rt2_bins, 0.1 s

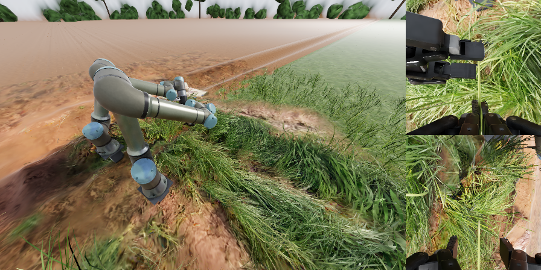R 461 -144 358, -9 79 -60, -9 59 80, 55. L 525 -132 351, -40 -47 -79, -7 87 -48, 4. Camera -82 -706 969, 58 39 -71, 55 -83 0

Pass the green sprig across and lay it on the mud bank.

0 128 128 128 128 128 128 95 132 133 126 129 126 128 255
